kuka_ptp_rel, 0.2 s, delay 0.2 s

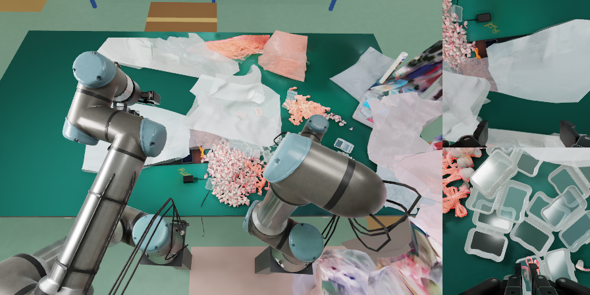R joints 63 -87 138 -141 -90 91, 387 -299 27, 0 0 -100, 88 -48 0, 12. L joints 73 -125 111 -102 -82 -15, 373 313 420, 45 0 -89, 0 100 0, 87. Camera -154 31 1078, 49 1 -87, 5 -100 2

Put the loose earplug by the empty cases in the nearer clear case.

R: PTP_REL {A1 -0.09, A2 0.01, A3 0.00, A4 -0.01, A5 0.00, A6 -0.06}
R: GRIP(27.1)
L: GRIP(87.4)
